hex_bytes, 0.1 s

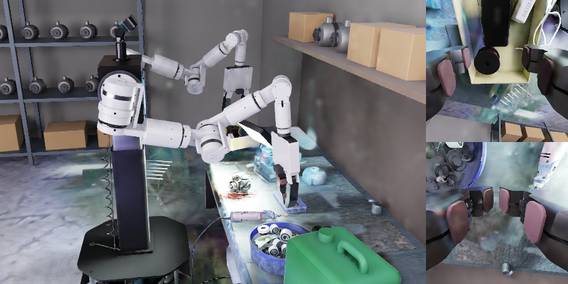R 289 784 1450, 11 99 0, -24 3 97, 22. L 119 678 2289, -6 99 13, -89 0 -45, 102. Camera 914, 0 34 94, 100 0 0

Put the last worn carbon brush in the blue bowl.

8047E07EC80E802809BBE800800800800800800014
